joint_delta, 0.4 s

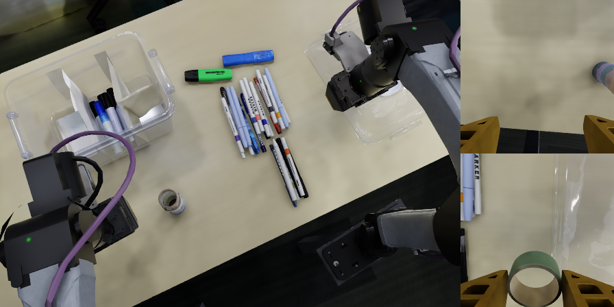R joints -20 87 66 -62 -5 -18, 270 -316 119, 15 4 -99, -3 -100 -5, 35. L joints -11 83 73 -72 -4 -9, 269 191 167, 15 4 -99, -2 -100 -4, 58. Camera 129 27 830, 21 -12 -97, -50 -86 0

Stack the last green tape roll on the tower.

R778453562392564817465 L739480505468554735501
